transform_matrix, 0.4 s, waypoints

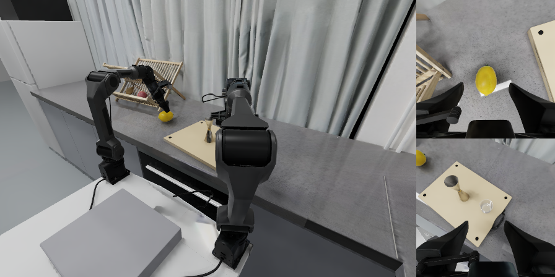R 270 -135 165, 50 26 -83, 46 -89 0, 74. L 387 363 98, 40 -1 -92, -38 -91 -15, 93. Camera -317 -421 499, 71 48 -51, 56 -83 0
right matrix: 0.734 0.462 0.498 0.270 0.383 -0.887 0.259 -0.135 0.561 0.001 -0.828 0.165; gripper: 0.074
left matrix: 0.831 -0.385 0.402 0.387 -0.415 -0.910 -0.015 0.363 0.372 -0.155 -0.915 0.098; gripper: 0.093

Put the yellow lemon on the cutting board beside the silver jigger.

right matrix: 0.735 0.463 0.495 0.269 0.382 -0.886 0.262 -0.135 0.560 -0.004 -0.828 0.164; gripper: 0.075
left matrix: 0.856 -0.391 0.337 0.375 -0.405 -0.914 -0.032 0.372 0.321 -0.110 -0.941 0.093; gripper: 0.092
